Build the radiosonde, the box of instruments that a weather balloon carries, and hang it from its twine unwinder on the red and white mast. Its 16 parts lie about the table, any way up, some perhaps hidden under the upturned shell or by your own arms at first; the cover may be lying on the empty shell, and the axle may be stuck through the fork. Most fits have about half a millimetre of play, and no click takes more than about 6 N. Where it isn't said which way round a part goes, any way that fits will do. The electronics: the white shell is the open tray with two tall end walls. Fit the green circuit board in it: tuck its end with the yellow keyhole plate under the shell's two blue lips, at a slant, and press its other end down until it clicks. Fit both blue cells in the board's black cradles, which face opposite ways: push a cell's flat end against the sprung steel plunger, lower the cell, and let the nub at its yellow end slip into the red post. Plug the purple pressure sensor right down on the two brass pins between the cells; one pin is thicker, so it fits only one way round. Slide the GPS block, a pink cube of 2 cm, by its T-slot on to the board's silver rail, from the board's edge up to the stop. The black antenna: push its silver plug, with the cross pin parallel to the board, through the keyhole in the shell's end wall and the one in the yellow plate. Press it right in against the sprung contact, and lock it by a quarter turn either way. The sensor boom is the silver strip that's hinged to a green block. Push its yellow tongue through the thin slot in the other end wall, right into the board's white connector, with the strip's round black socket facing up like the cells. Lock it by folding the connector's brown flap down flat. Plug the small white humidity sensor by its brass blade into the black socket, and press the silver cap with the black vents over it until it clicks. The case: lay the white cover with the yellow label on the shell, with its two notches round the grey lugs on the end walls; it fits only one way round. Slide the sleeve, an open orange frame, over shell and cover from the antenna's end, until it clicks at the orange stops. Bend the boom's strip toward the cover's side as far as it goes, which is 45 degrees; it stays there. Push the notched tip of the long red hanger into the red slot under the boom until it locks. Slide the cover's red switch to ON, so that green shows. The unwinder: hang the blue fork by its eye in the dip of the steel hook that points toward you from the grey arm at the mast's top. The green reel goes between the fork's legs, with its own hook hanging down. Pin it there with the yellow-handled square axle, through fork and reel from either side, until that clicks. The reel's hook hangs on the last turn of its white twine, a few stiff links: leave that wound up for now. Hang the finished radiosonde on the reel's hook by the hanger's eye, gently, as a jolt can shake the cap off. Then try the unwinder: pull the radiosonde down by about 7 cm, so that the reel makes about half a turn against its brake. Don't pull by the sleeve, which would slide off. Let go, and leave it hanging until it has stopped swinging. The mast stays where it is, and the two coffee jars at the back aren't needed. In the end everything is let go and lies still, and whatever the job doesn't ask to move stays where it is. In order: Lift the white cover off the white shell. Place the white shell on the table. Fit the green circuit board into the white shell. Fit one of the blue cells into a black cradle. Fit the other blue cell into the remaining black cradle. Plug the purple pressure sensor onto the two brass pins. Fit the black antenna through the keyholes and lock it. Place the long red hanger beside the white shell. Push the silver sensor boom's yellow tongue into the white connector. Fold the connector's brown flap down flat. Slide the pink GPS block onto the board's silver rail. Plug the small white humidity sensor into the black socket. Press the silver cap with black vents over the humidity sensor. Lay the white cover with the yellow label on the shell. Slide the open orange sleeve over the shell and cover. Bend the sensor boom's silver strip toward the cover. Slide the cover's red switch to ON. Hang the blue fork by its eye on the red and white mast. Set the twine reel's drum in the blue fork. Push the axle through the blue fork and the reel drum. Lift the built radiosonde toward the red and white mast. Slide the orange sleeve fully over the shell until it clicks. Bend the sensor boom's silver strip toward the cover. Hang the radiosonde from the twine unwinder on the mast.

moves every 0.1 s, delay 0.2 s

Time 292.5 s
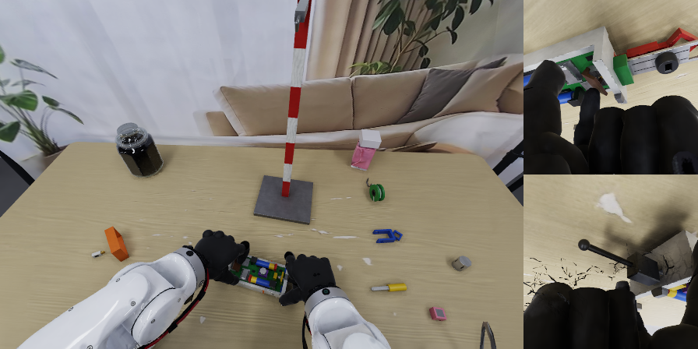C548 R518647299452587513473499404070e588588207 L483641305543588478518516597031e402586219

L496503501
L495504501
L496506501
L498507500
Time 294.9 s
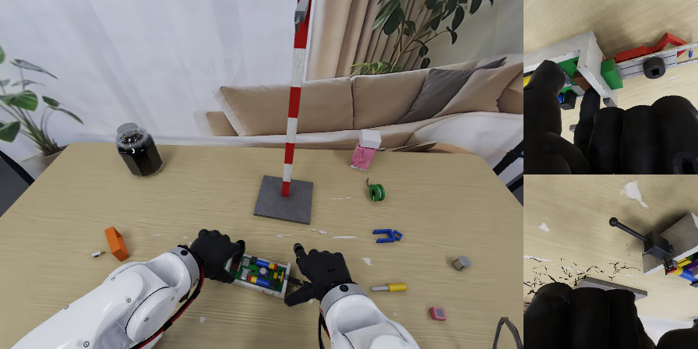C548 R523639298452587513474500404086e594584206 L480642306544587479518515597030e401585218

R501501499 L498504498
R502501499 L498504498
L498504499
L498504499
L498504498
L498504498
R514499505501502500460 L498503499
R528498509501505500460 L498502499
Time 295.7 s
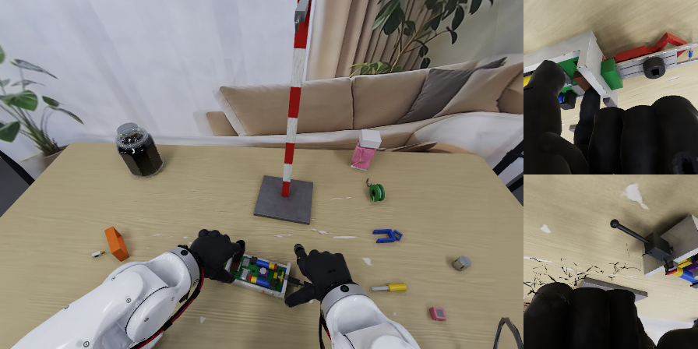C548 R524639298452587513473499404086e594584206 L480642306544587479518515597030e401585218

R535496511502506499470 L498501498
R535496511503505499491 L498500498
R536496511503505498500 L498499499
R535496510502505498500 L499499499
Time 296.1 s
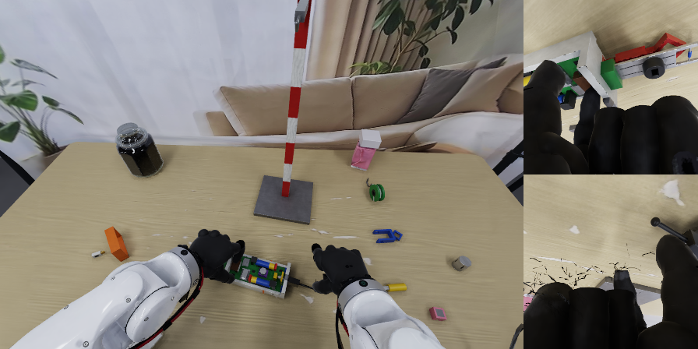C548 R534638301453587517468501405038e598581204 L480642306543587478518515597030e401585218

R535496510502505498500 L500498500
R536496510502504497500 L500497500
R535497509502503497500 L500496501
R536497509503503497500 L500496501
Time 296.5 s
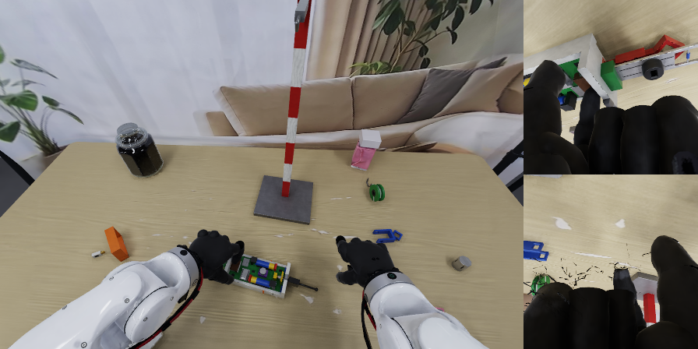C548 R548636305456587522461504408035e602577202 L480642306543588478518516597030e400585218

R537497508503503496500 L500496501
R536497508502503496500 L500495501
R536496507502503496500 L500495501
R537496506502502496500e507490493 L500494501
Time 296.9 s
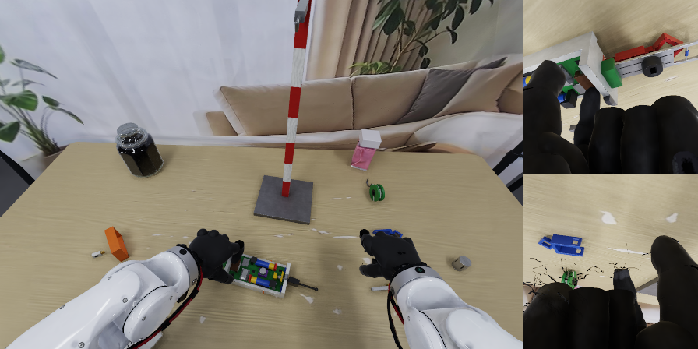C548 R562635308461588527458509410035e606572201 L480641305543588478518516597030e400585218

R536497504501501496500e506490493 L501494501
R537498501500500496500 L501493501
R539498499500498495500 L500492501
R538499499500498494500 L500491502
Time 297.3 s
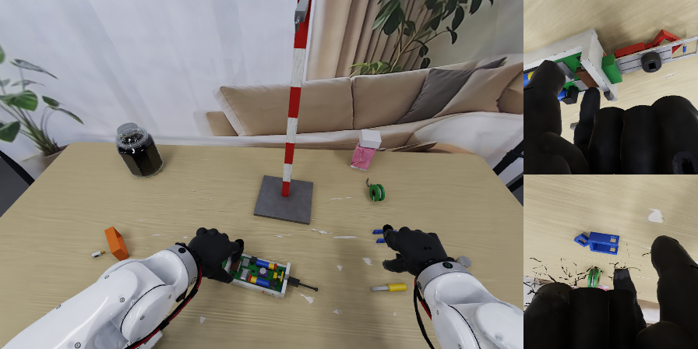C548 R575634310466589529457512411035e609568199 L480639305543588477518516597030e400585218

R535501490498495493500 L501491502
R532503482496492493500 L501491502
R530504480496492494500 L500492501
R521506474495491495500 L500492501
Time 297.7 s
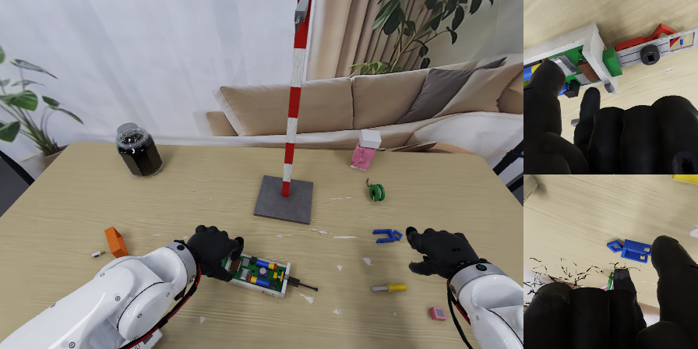C548 R589633307471592525463514408035e614558197 L480636305543588477518516597030e399584218

R513508468494490496500 L500492501
R507508468493491497500 L501492501
R504505481496495499500e502488493 L501494502
R501503485497496500500e499495491 L501495502
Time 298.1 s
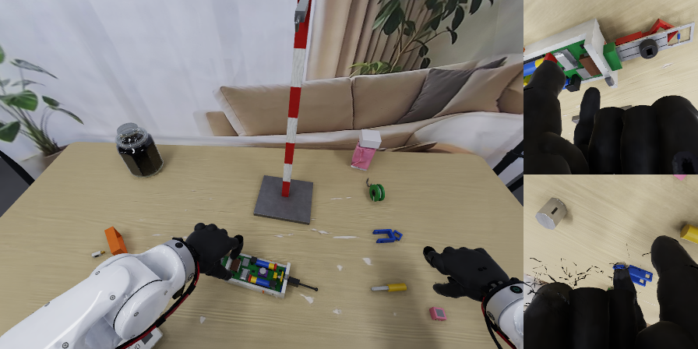C548 R596636296474595515476509403035e619546195 L480634305543588477518516597030e399584219

R501503484498496500500 L500495501
R501503484497497500500 L500495501
R500502487498498500500 L500495501
R500501490498498500500 L500496501
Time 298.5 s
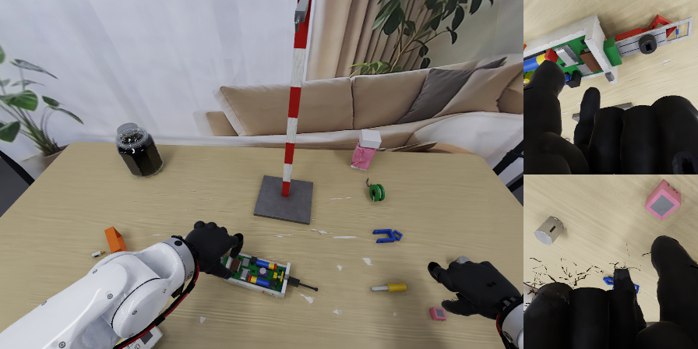C548 R597637289474596509483504402035e620542192 L480633305543588478518516597030e398584219

R500502491 L500496501
R501501493499498500500 L500497501
R500502492 L501497501
R500501493499498500500 L501497501
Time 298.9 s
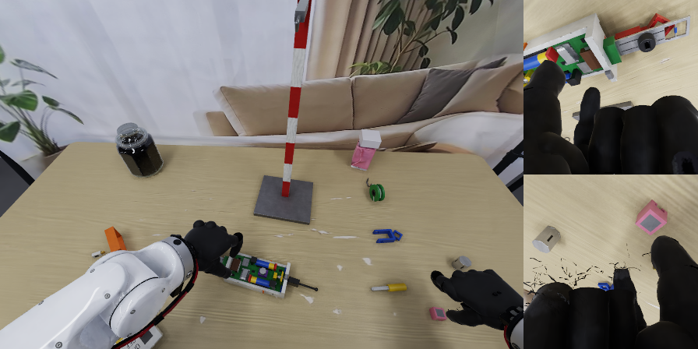C548 R597638285474596505485501401035e619541190 L480632305543588478518516597030e398583219

R500501493 L501497501
R500500497 L501497501
L500498501
L500498501
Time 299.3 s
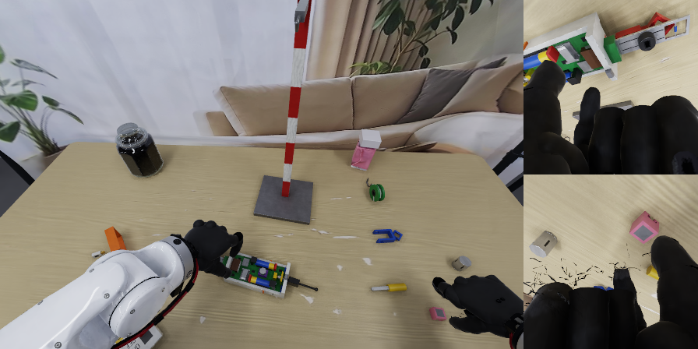C548 R597639283474597503487500401035e619540189 L480631305543588478518516597030e398583219

hold
hold
hold
hold
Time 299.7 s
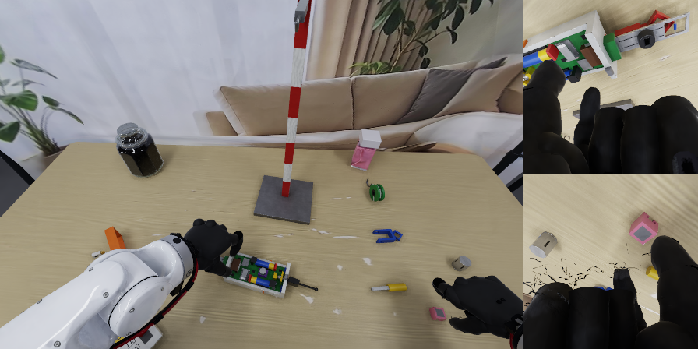C548 R597639283474596503487500401035e619540189 L480631306543588478518516597030e398583219

R502510499
R503518498501502500500
R505520498
R502517499500501501500
R502513500
R502511500500501500500
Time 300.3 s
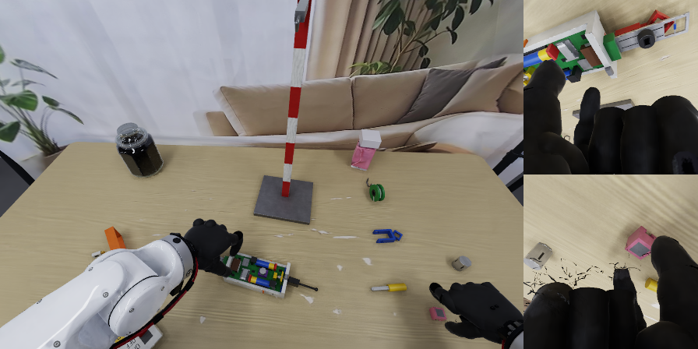C548 R598645282474596505486501401035e619542191 L480631306543587478518516597030e398583219

R502509500
R502505500
R501504501
R500505501
